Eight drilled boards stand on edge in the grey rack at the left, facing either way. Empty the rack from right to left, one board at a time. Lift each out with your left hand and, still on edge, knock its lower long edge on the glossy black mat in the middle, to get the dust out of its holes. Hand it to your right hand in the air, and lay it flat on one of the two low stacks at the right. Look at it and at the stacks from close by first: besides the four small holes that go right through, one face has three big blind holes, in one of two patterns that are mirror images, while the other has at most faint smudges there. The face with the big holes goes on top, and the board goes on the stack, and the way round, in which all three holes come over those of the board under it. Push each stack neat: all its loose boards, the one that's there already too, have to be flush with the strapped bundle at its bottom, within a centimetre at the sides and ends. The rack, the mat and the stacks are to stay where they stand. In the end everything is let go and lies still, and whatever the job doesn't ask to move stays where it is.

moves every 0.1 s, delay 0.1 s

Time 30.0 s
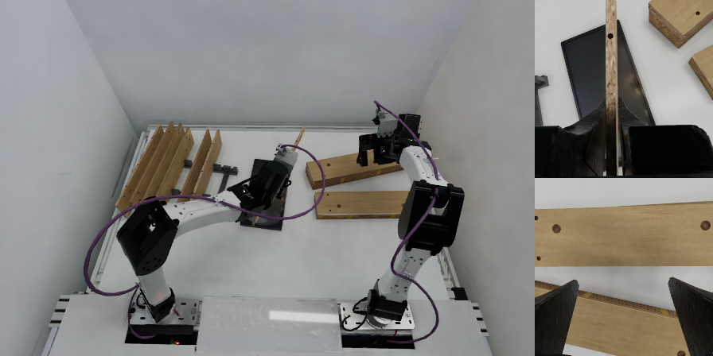C555 R586703416474569568596512524091 L509695390529542586589522459008

R453430489501502546500 L500430511530482527493
R453421492504503547500 L497440509526483522493
R455413495506503545500 L492452507519486514493
R456409498509503544500 L490458506514488506493
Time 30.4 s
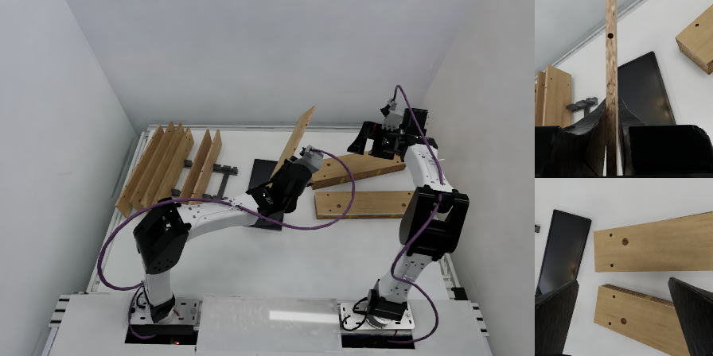C555 R574689415453555570585548519091 L514682392514524596581553474008

R463423497508502537500 L491463505510491501493
R468439496506500531500 L494467504508492498493
R477462494503499522500 L496470503507494497493
R484477493502498514500 L497472503506494497493
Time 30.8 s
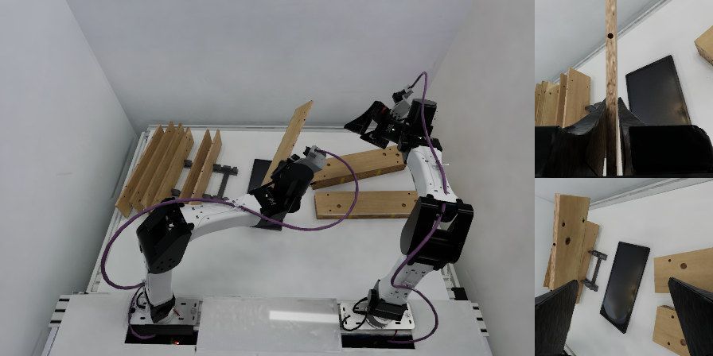C555 R566669417444532577567571519091 L512679393509519598579559481008

R490486492501498508500 L497477502506495497493
R493489491502497505500 L498485501504497498493
R494489491502497503500 L499495499
R494490491502497502500
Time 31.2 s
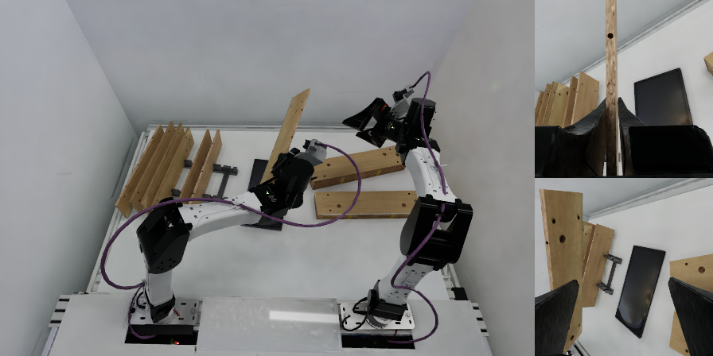C555 R564667417442528577562576519091 L511672394505513599581557488008

R495491492502498502500 L501502499
R497494494 L501503499
R498498497 L500502500
L500503500
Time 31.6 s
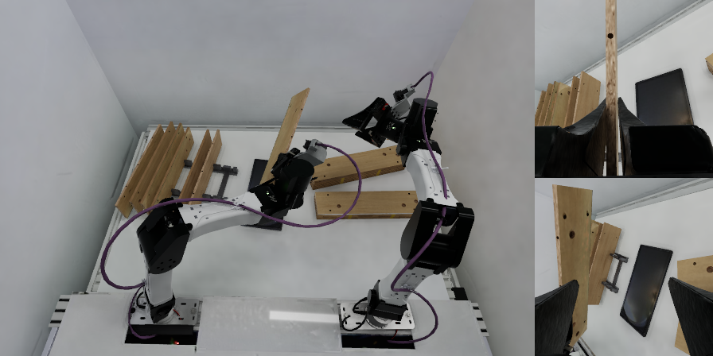C555 R563664415440525576560577522091 L511671393504513599581557489008

R500504502 L500503500
R501504502 L500502500
R501504501 L500502500
R501504501 L500503500
R501504501 L500502500
R501504501 L500502500
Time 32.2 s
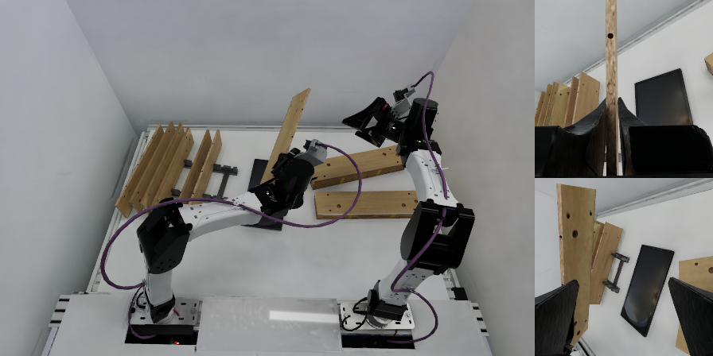C555 R563663415440524576559577522091 L512671393505513599581557488008

R501503501 L499502500
R501503501 L498502500
R501503501 L498502499
R501503501 L498502500
R501503501 L498502499
R501503501 L498501500
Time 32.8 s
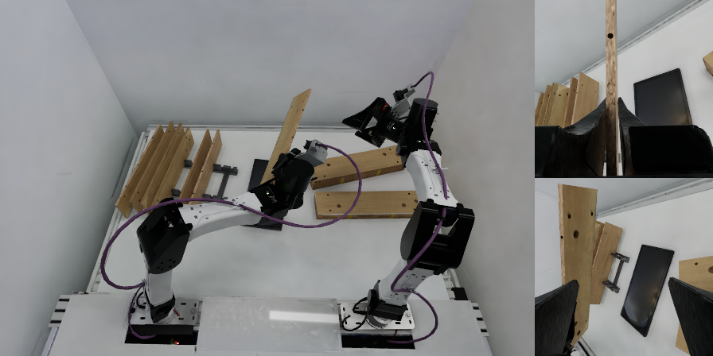C555 R563664415440524576559577522091 L512672393506513599581557488008

R500503501
R500503501
R501502501
R501502501
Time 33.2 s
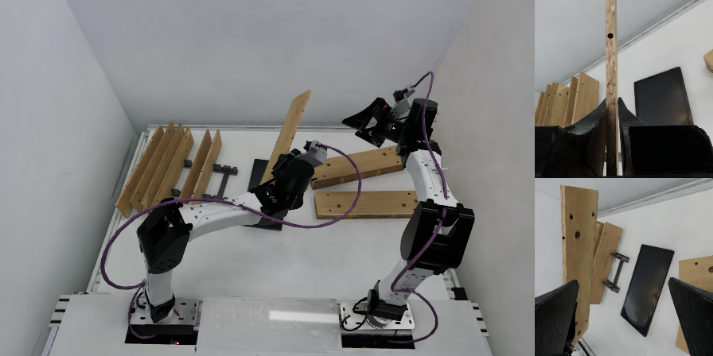C555 R563664415440524576559577522091 L512672393506514599581558487008

R500502501
hold
hold
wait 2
R494494491498503498469 L500497494501505498493
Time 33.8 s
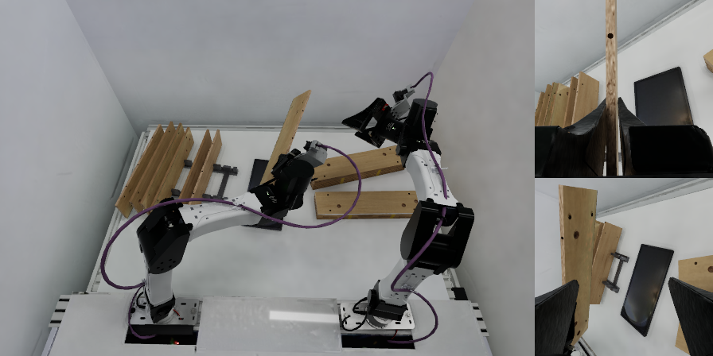C555 R563664415440525576559577522091 L512672393506514599581558487008

R488489481495506497469 L500495488502511498493
R477478463491511495476 L500490478504522496493
R469464446490516493500 L502478472506530492493
R465455437489520492500 L506467469509535488493
